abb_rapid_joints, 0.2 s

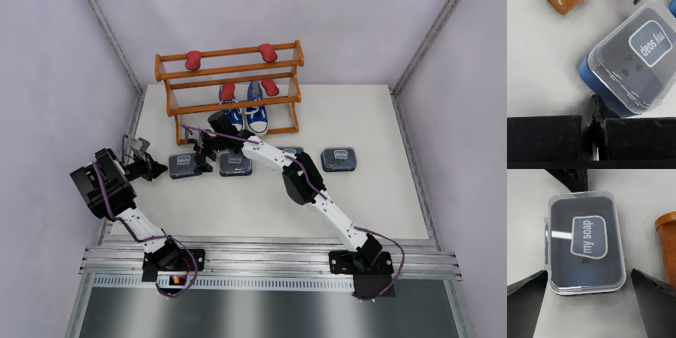R joints 49 158 139 -17 -41 -25, 360 267 48, -11 89 -43, 99 11 -1, 94. L joints 38 107 51 -15 64 48, 336 388 24, 66 -62 -42, -53 -78 33, 0. Camera -163 29 960, 47 2 -88, 2 -100 -1
T_ROB_R: MoveAbsJ [48.8,157.6,139.0,-17.2,-41.3,-25.3], vmax, fine, tool0;
T_ROB_R: g_MoveTo 94.4;
T_ROB_L: MoveAbsJ [37.7,106.5,50.8,-15.2,63.9,48.4], vmax, fine, tool0;
T_ROB_L: g_MoveTo 0.0;

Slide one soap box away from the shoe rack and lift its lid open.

T_ROB_R: MoveAbsJ [48.8,157.6,139.0,-17.2,-41.4,-25.3], vmax, fine, tool0;
T_ROB_R: g_MoveTo 69.7;
T_ROB_L: MoveAbsJ [37.0,106.5,49.8,-12.2,63.1,46.5], vmax, fine, tool0;
